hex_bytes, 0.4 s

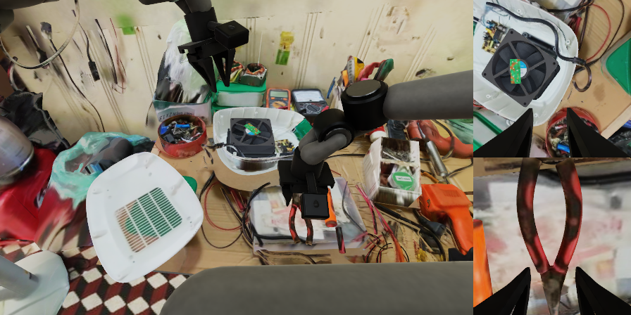R 131 443 285, -1 99 -13, -100 0 5, 41. L -38 252 452, 23 95 -22, -79 5 -61, 30. Base. Camera 500, -1 73 69, 100 1 0

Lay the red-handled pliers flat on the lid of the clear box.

83A7F66A87FF82482B88E800800800800800800AA6800800800
